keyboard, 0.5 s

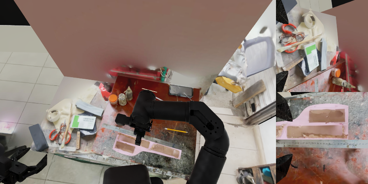R 20 994 259, 1 100 0, 28 -1 96, 73. L -488 922 168, 27 57 77, 95 0 -33, 95. Camera 1092, 0 88 48, 100 0 0

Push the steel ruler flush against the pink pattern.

esc
